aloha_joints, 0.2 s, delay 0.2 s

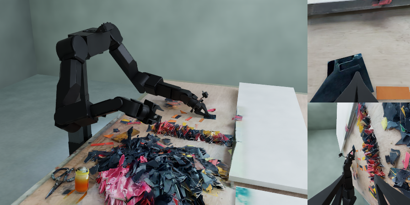R joints -20 38 9 -98 -110 -38 55, 474 -240 173, 49 76 -43, -25 -35 -90, 50. L joints 29 -19 -27 65 29 8 -30, 610 227 14, 81 -10 -58, -12 -99 0, 0. Camera 980 -1734 812, -32 88 -34, 94 34 0
[0.502, -0.331, -0.476, 1.130, 0.506, 0.139, -0.530, 0.00, -0.354, 0.658, 0.155, -1.707, -1.919, -0.662, 0.965, 0.50]

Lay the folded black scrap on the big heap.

[0.522, -0.357, -0.465, 1.178, 0.518, 0.144, -0.675, 0.00, -0.353, 0.558, 0.197, -1.737, -1.889, -0.646, 0.940, 0.50]
